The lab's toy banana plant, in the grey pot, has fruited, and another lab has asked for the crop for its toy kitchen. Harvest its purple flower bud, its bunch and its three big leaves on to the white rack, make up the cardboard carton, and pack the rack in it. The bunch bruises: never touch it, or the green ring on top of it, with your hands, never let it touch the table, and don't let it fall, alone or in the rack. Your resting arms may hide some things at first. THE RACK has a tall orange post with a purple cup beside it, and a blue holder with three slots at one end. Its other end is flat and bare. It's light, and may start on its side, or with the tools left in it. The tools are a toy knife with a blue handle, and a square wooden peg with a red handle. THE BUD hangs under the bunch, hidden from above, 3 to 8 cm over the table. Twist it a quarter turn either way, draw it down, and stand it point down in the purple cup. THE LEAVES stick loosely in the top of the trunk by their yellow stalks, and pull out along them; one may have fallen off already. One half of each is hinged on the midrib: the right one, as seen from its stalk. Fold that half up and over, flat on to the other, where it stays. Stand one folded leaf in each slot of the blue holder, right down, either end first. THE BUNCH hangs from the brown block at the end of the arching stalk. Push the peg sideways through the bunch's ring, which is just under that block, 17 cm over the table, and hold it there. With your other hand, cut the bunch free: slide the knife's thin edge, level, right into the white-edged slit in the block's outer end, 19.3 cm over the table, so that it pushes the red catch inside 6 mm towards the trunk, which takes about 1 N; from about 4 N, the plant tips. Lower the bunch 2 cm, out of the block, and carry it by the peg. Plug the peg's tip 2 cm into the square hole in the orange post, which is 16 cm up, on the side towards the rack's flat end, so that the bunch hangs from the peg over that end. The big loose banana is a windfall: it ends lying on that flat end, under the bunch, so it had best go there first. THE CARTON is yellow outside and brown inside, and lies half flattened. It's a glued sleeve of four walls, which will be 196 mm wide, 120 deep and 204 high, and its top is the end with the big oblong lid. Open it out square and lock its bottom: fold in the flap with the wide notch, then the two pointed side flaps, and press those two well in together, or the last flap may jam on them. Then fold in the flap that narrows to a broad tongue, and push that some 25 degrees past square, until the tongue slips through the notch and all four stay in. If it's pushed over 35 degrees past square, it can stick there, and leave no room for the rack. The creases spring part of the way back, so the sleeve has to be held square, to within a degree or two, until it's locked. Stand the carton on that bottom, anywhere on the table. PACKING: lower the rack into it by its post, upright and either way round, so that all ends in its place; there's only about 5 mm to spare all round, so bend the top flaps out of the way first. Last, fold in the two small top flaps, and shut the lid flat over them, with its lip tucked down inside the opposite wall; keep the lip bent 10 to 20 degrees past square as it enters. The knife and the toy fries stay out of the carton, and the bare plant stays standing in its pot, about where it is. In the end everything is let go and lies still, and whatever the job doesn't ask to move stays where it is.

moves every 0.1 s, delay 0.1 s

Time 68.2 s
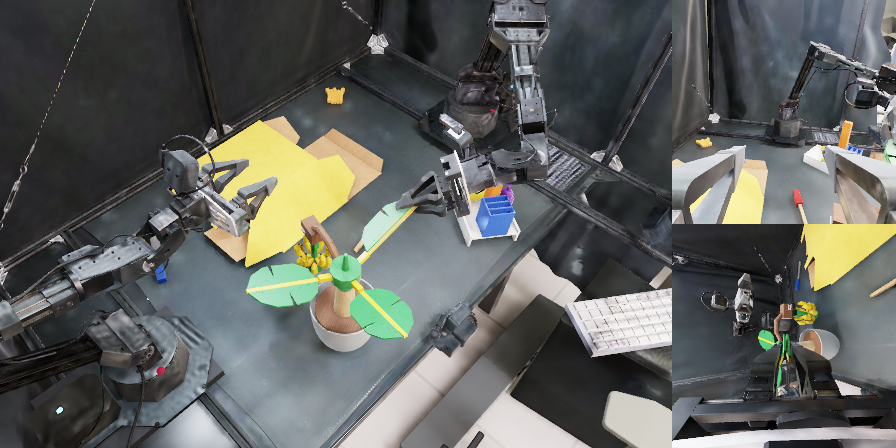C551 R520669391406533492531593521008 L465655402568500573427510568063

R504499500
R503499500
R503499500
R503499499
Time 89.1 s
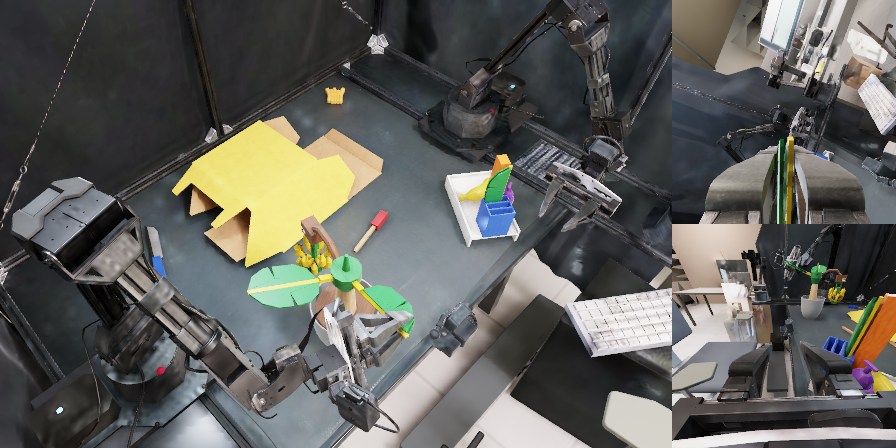C551 R601702410429506429429499571042 L523668339590498544482407533008

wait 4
L500499499
L500498498
L500498496
L500498495500501499493
L503496490
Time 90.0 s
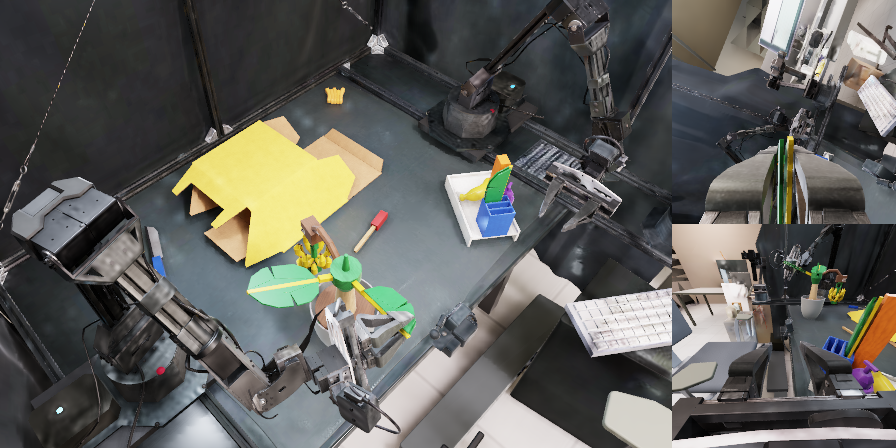C551 R601702410429506429429499571042 L523668338590498544482407533008

L505496488
L506495486
L506496486
L505498488
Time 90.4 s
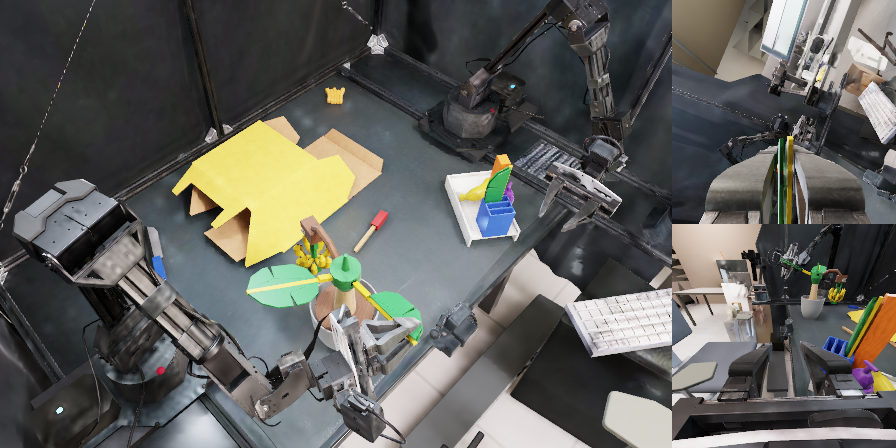C551 R601702410429506429429499571042 L525665334590497542481408533008

L505499490
L512498496498500498493
L519497503496500496493
L528496511493502493493
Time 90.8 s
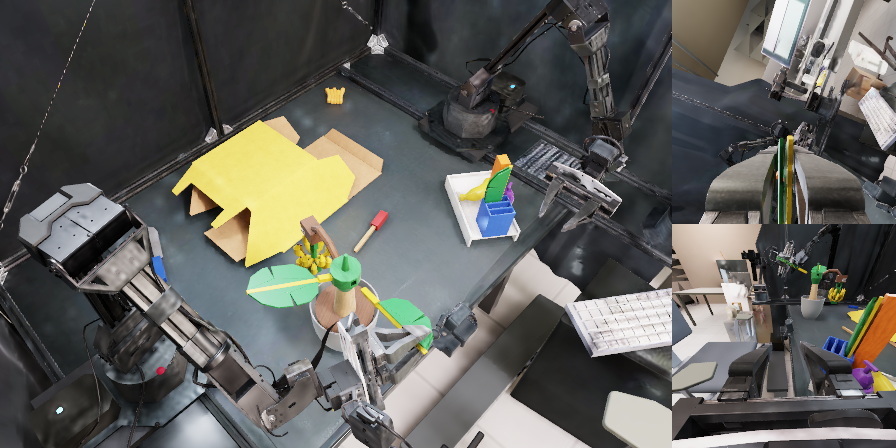C551 R601702410429506429429499571042 L529664330591495541480408534008

L533494521491502491493
L536494525491502490493
L525496518494501494493
L524496518494502494493
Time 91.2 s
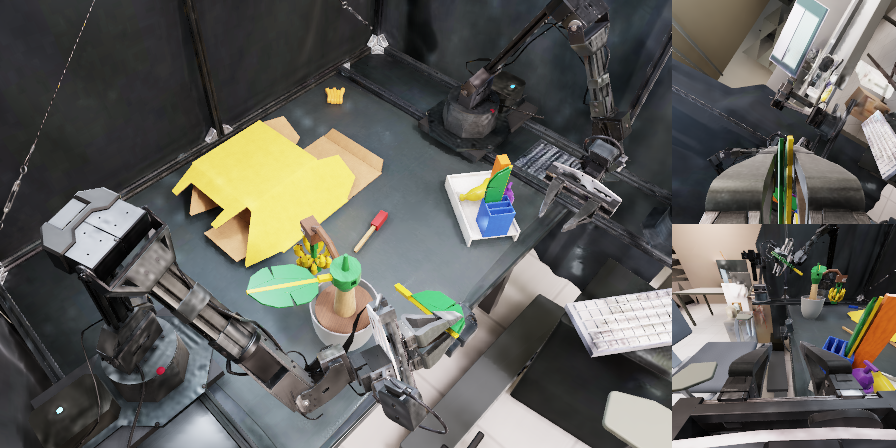C551 R601702410429506429429499571042 L540661336591490539471415544008

L527494519492504493493
L533493526491505492493
L523495523493503494493
L522494522494503495493
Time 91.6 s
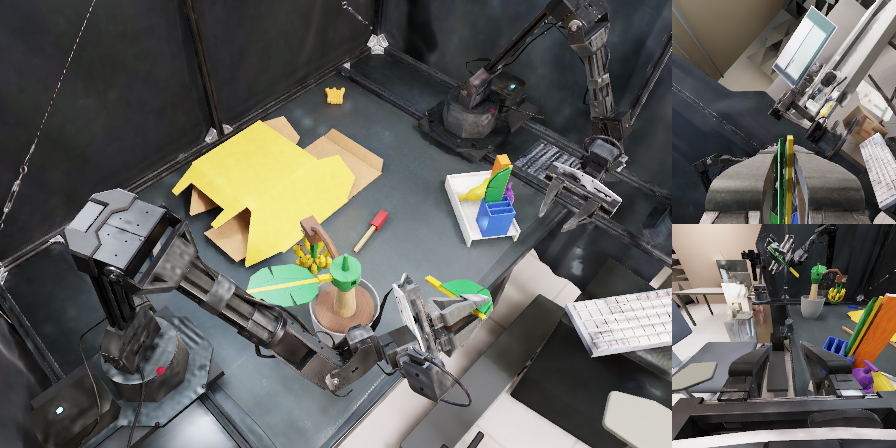C551 R601702410429506429429499571042 L549659341592485535467422554008

L525493523492505495493
L530491528490506494493
L521494526493504496493
L519493528493504496493
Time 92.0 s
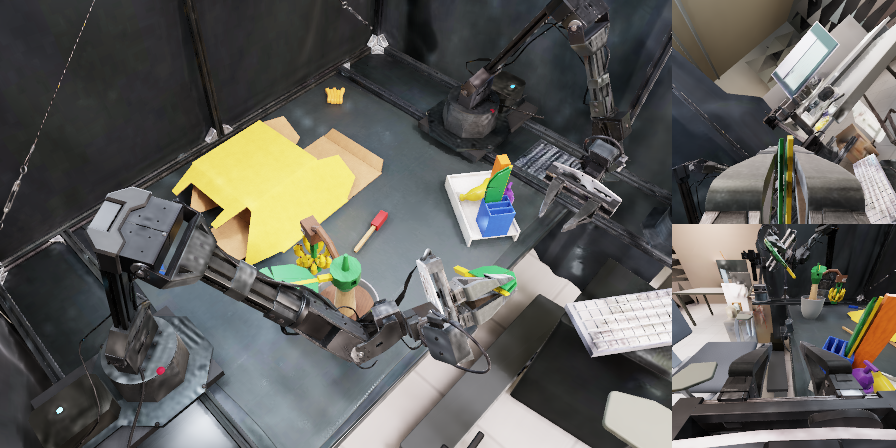C551 R601702410429506429429499571042 L558656348594482530467430563008

L521492527492506496493
L525491534490507496493
L518492530493504497493
L516493531493504498493
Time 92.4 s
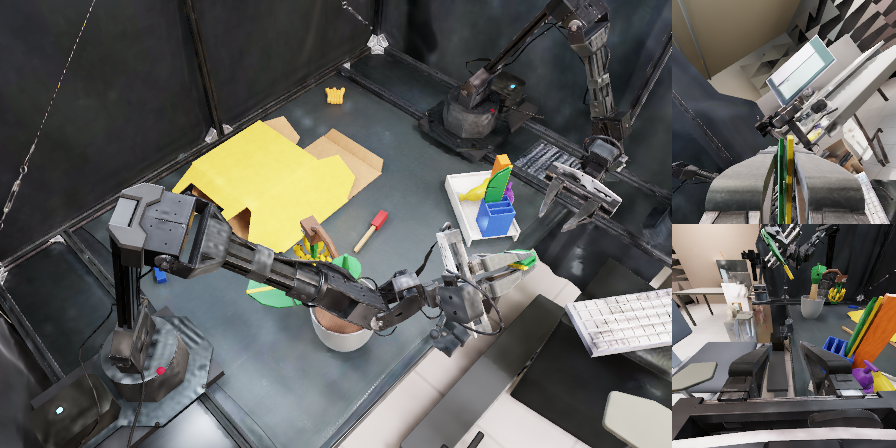C551 R601702410429506429429499571042 L566654356595481524469439573008

L517492531492505498493
L519491538490505498493
L512493534493503499493
L510493534493502499493
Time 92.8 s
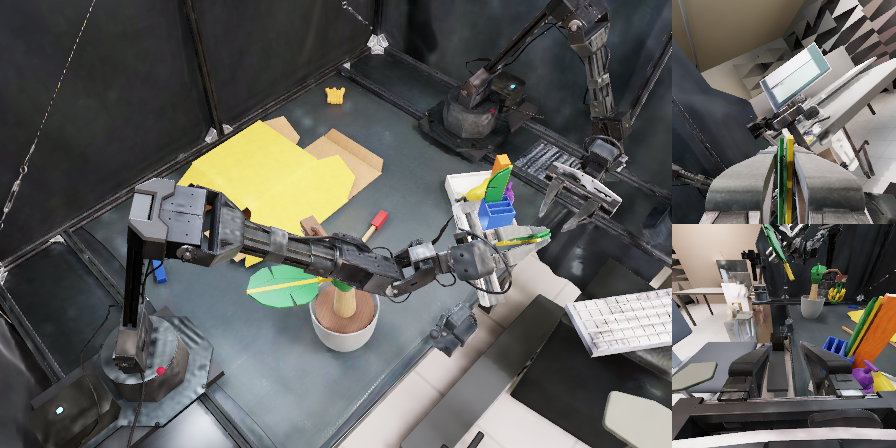C551 R601702410429506429429499571042 L572652366596481519474447581008

L511493535492503499493
L513493541490503500493
L508495534493501500493
L506496535493500500493
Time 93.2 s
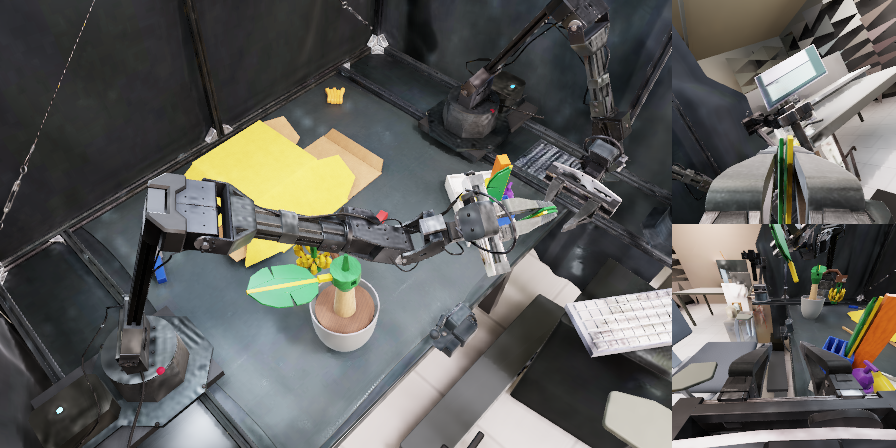C551 R601702410429506429429499571042 L577651377597483516478455587008

L507497535491502499493
L508496541489502499493
L503496536493500500493
L502498536493499500493
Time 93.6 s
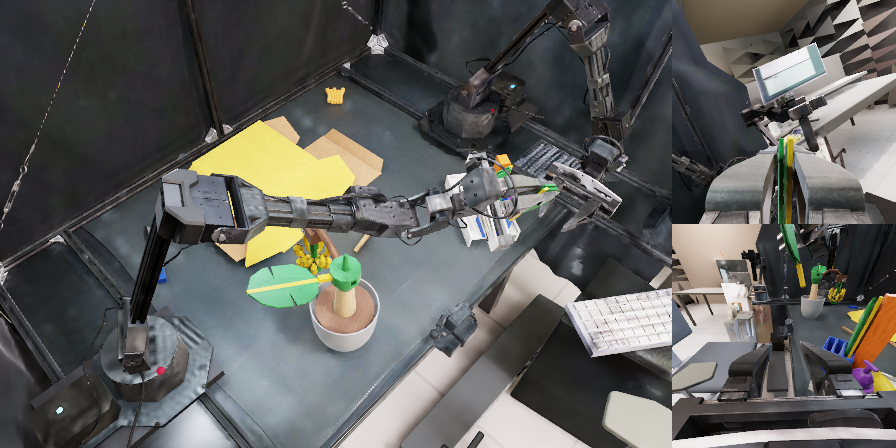C551 R601702410429506429429499571042 L580651388598486515481465592008

L503500537491500499493
L505502542489501499493
L501499535492499499493
L500501535492499499493
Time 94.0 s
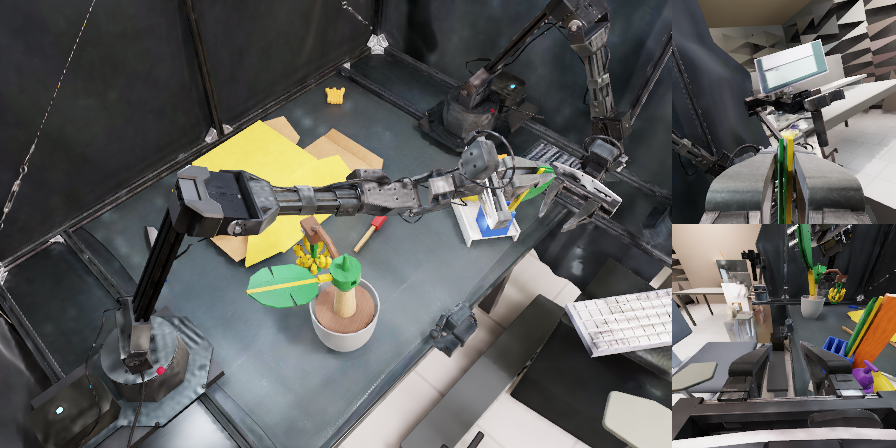C551 R601702410429506429429499571042 L582653399598489515482476595008

L501504534490501498493
L502509538487501499493
L499503533492500498493
L498503531492500498493
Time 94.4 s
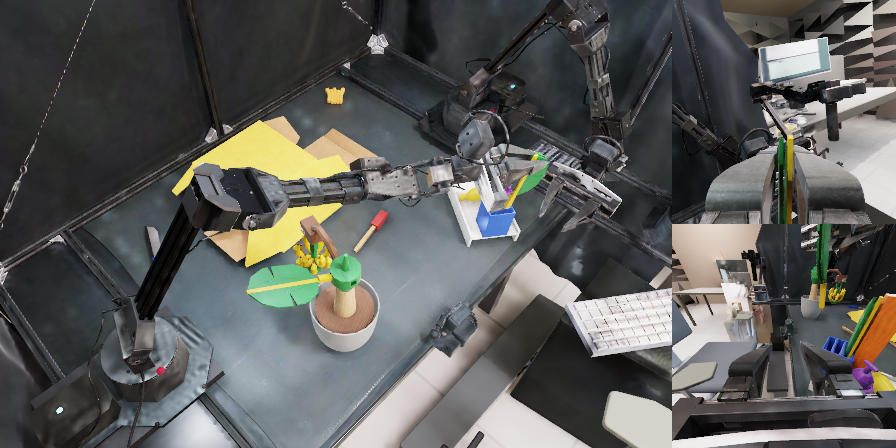C551 R601702410429506429429499571042 L583658410598491515484488598008

L498506527492501498493
L499508525492501498493
L498504523494500498493
L498500519495500498493
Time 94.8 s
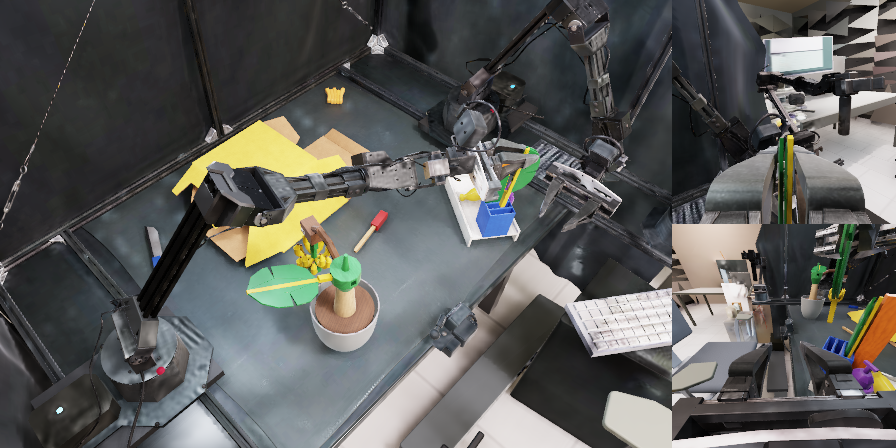C551 R601702410429506429429499571042 L584663418599493515485498599008

L497498514497500498493
L497497511
L497496510
L497495510500499497493
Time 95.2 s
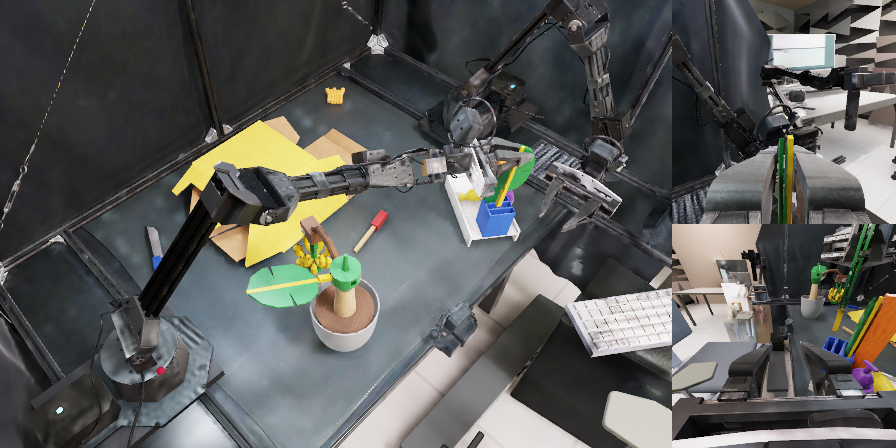C551 R601702410429506429429499571042 L584667422599494514486501599008

L496495510500499497493
L496496510499499497493
L496494510500499497493
L496492508500499497493
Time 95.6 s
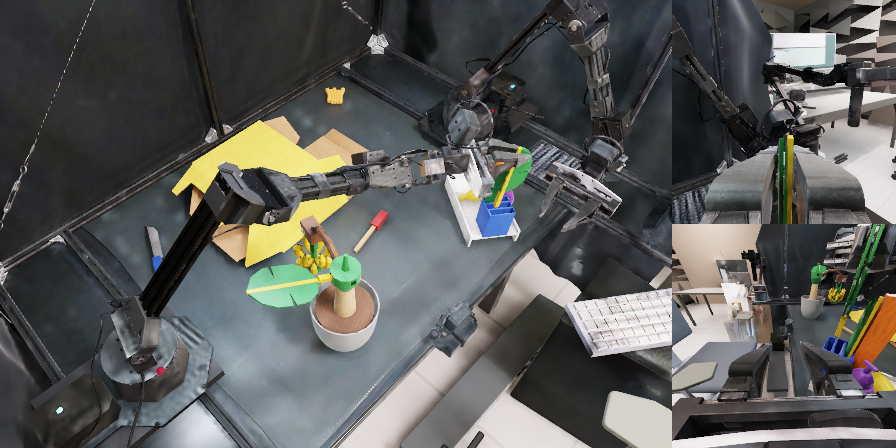C551 R601702410429506429429499571042 L584669424599494514486501599008

L496490507500499497493
L497489505500499497493
L497488504500499497493
L497489504
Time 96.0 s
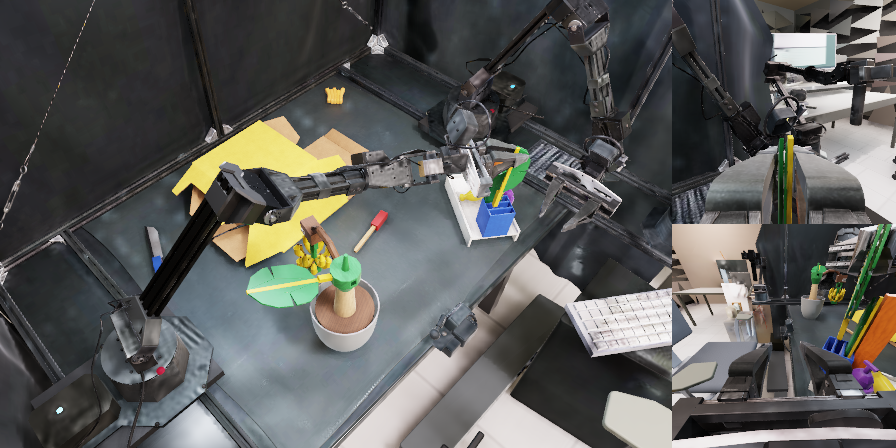C551 R601702410429506429429499571042 L583670425599494514486501599008

L497488504500499497493
L498490503
L498490503
L498492502
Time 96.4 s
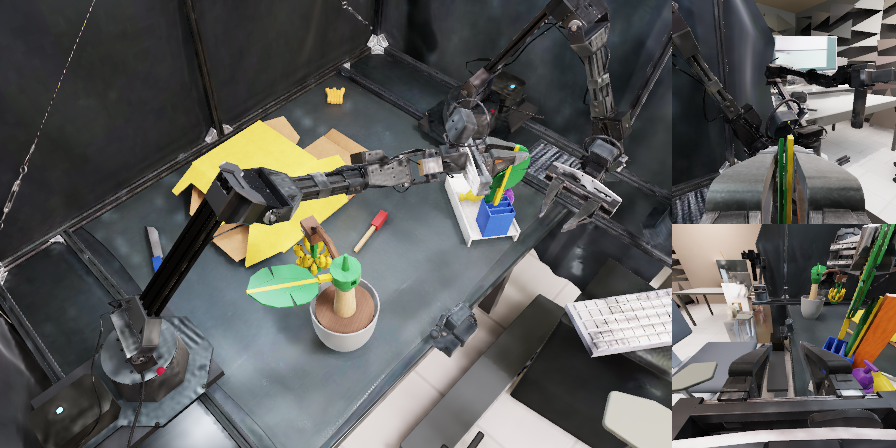C551 R601702410429506429429499571042 L583669426599492515485502599008

L499493501
L500495498
L499494499
L500495499
L500495499
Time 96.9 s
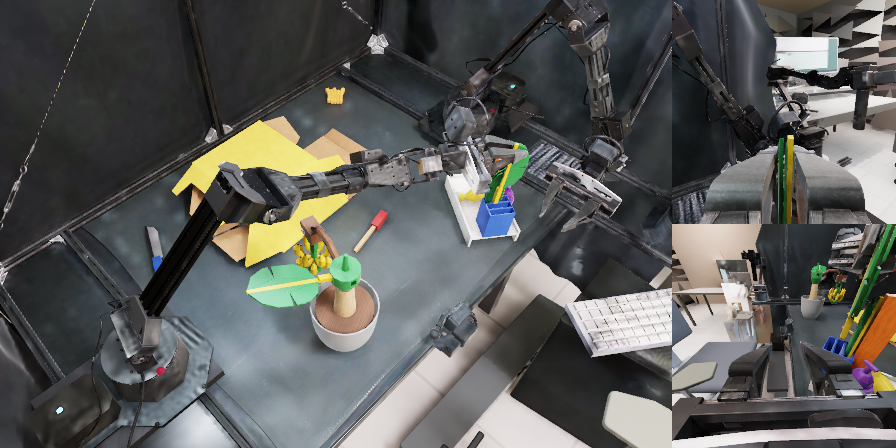C551 R601702410429506429429499571042 L583669427599492515485502599008

L500496499
L500497499
L500498499
hold
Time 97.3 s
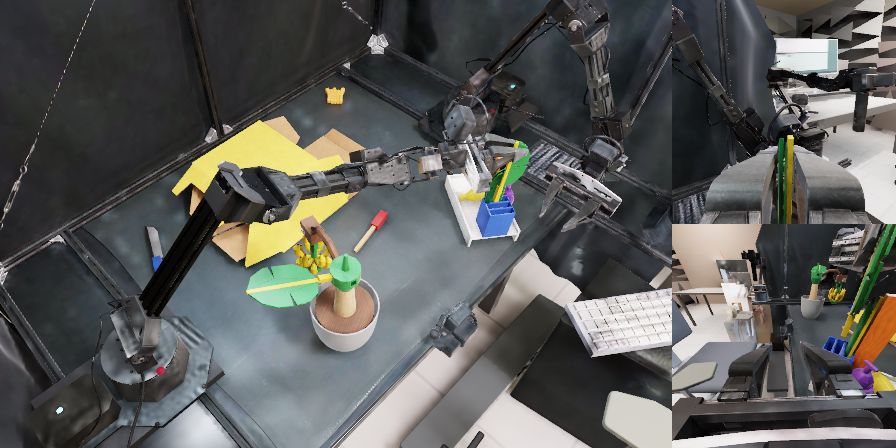C551 R601702410429506429429499571042 L583667427598492515485502599008

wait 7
L500502501499501499493
L501503500499503497493
L501507500499502498493
L501516502
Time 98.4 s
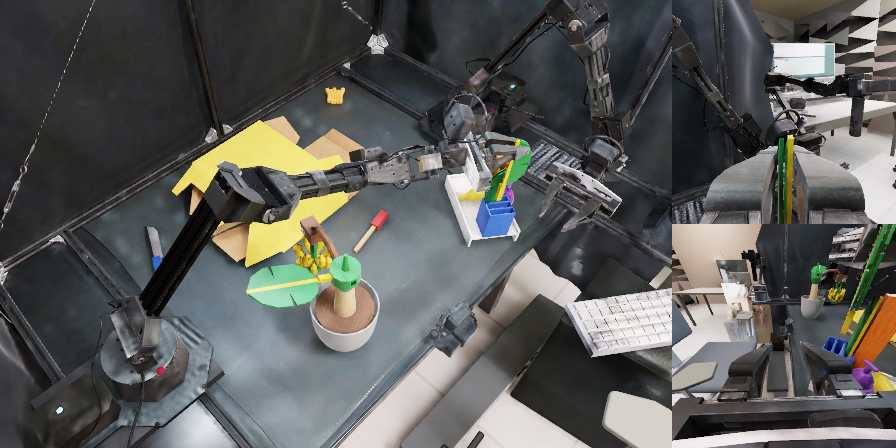C551 R601702410429506429429499571042 L583665426598489513487501599008

L501524503
L501527503
L501528503
L501529503
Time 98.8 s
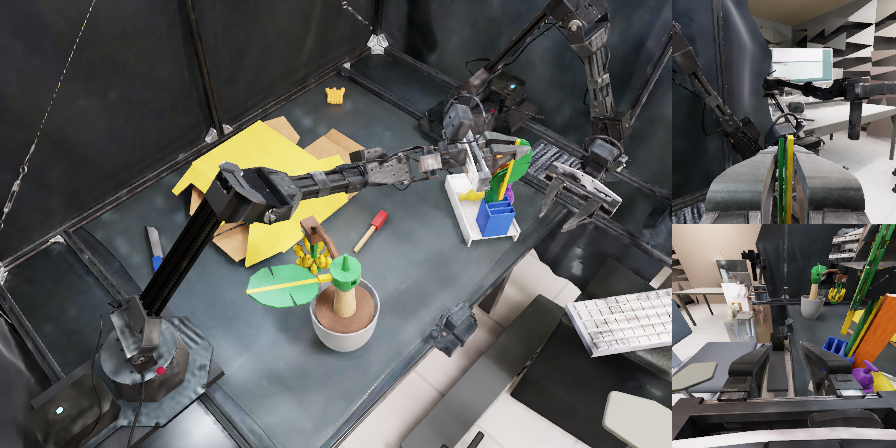C551 R601702410429506429429499571042 L583665426598487513487501599008

L501531503498500503493
L501531503498500503493
L501530503498500503493
L501526502498500503493
